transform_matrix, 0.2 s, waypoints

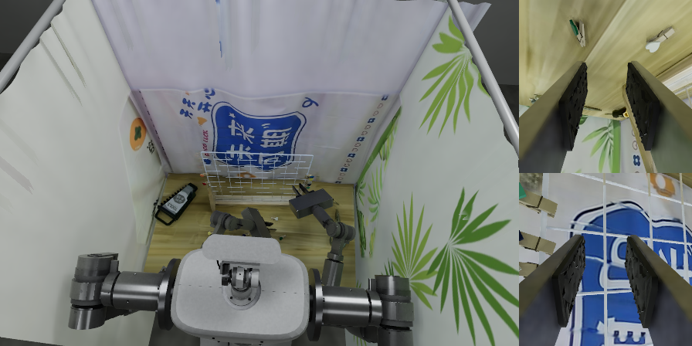R 566 -194 256, 81 37 -46, -42 91 -1, 26. L 426 -91 101, 31 -54 -78, 87 49 0, 26. Camera -159 -36 1514, 53 1 -85, 7 -100 2
right matrix: -0.413 -0.423 0.807 0.566 -0.199 0.906 0.373 -0.194 -0.888 -0.007 -0.459 0.256; gripper: 0.026
left matrix: -0.379 0.874 0.305 0.426 0.687 0.487 -0.540 -0.091 -0.620 0.005 -0.784 0.101; gripper: 0.026

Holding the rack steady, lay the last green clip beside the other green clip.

right matrix: -0.414 -0.424 0.806 0.531 -0.207 0.905 0.371 -0.211 -0.887 -0.013 -0.462 0.255; gripper: 0.025
left matrix: -0.576 0.648 0.499 0.452 0.501 0.761 -0.411 0.003 -0.646 0.014 -0.763 0.174
